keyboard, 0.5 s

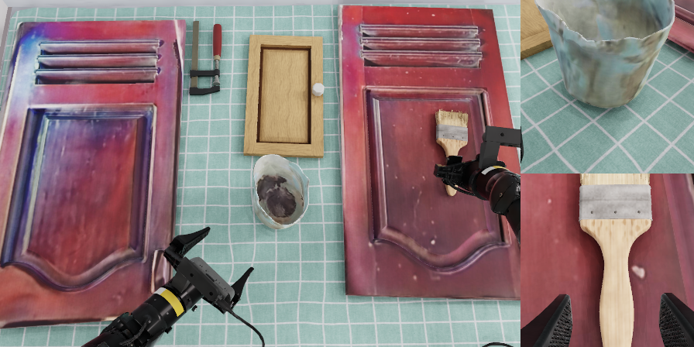R 391 839 315, 8 82 57, 99 -1 -13, 50. L -62 826 143, 60 45 66, 74 0 -67, 99. Camera 933, 0 94 33, 100 0 0

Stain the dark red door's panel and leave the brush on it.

R> a1 r10 s1 i1
